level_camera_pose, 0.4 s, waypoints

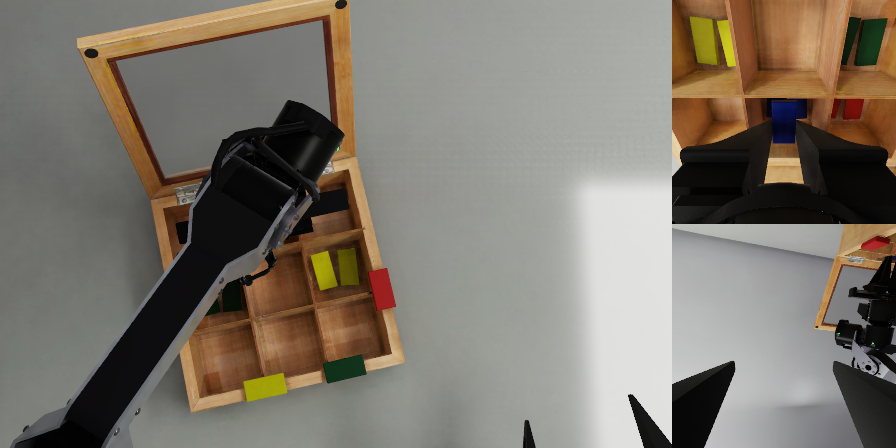R 235 646 -58, -24 5 97, -96 12 -24, 88. L -44 797 143, -2 99 15, -98 1 -21, 21. Camera 869, 4 98 17, 100 -4 0
R559661236476505597404512476088 L489699286498599515402501479021

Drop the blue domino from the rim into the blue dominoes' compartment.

L488701286497599515402501478014
